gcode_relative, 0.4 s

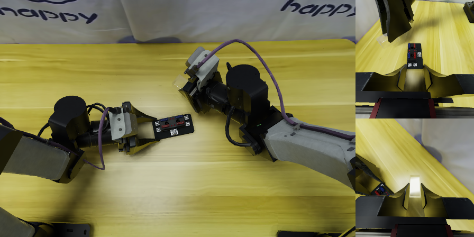R 365 1 43, 55 74 -39, 80 -59 1, 32. L 258 81 18, 20 -95 -24, -98 -21 0, 50. Camera 143 11 629, 23 2 -97, 3 -100 -1

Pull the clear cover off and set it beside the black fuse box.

T1 G91 G1 X-0.3 Y0.5 Z0.0 A-0.2 B-0.1 C-0.3 S19.0
T2 G91 G1 X0.0 Y0.0 Z0.0 A0.0 B0.0 C0.0 S34.8
